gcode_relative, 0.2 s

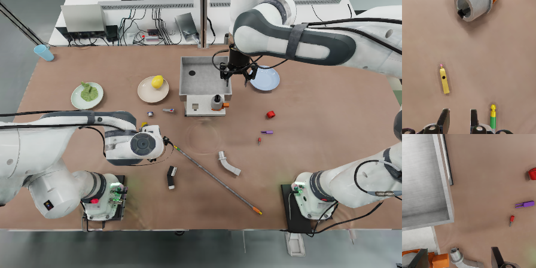R 392 -128 338, -21 -7 -98, -10 -99 9, 68. L 170 225 119, 21 9 -97, 81 -58 12, 22. Camera -54 20 937, 35 1 -94, -1 -100 -1

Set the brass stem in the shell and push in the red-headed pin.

T1 G91 G1 X1.4 Y-8.2 Z-7.3 A2.2 B1.5 C7.8 S67.8
T2 G91 G1 X-4.3 Y8.0 Z-16.1 A1.2 B1.8 C3.9 S22.2
